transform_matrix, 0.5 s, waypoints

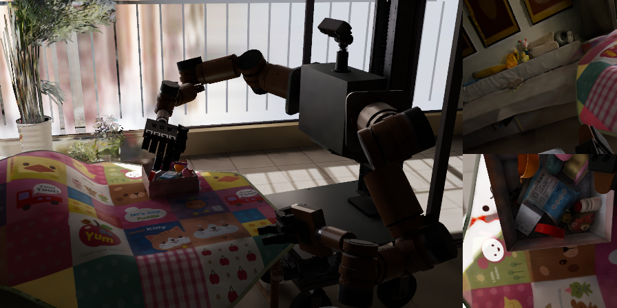R 549 -198 121, 6 3 -100, -77 -63 -6, 42, tips -88 -71 151, -117 -136 139, -79 -140 143, -37 -90 42, -19 -109 34. L 429 512 100, 91 2 -40, 16 -94 31, 151, tips -95 46 167, -184 208 114, -159 232 111, -37 91 42, -19 109 34. Camera 942 1615 843, -32 -88 -34, -94 34 0
right matrix: 0.632 -0.773 0.059 0.549 -0.775 -0.631 0.028 -0.198 0.016 -0.063 -0.998 0.121; gripper: 0.042; thumb: -0.088 -0.071 0.151; index: -0.117 -0.136 0.139; middle: -0.079 -0.140 0.143; ring: -0.037 -0.090 0.042; little: -0.019 -0.109 0.034
left matrix: 0.373 0.156 0.915 0.429 0.348 -0.937 0.018 0.512 0.860 0.312 -0.404 0.100; gripper: 0.151; thumb: -0.095 0.046 0.167; index: -0.184 0.208 0.114; middle: -0.159 0.232 0.111; ring: -0.037 0.091 0.042; little: -0.019 0.109 0.034

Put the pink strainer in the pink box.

right matrix: 0.663 -0.740 0.112 0.538 -0.720 -0.672 -0.172 -0.302 0.203 0.033 -0.979 0.119; gripper: 0.040; thumb: -0.088 -0.070 0.151; index: -0.118 -0.137 0.139; middle: -0.080 -0.140 0.143
left thumb: -0.094 0.046 0.167; middle: -0.159 0.231 0.111
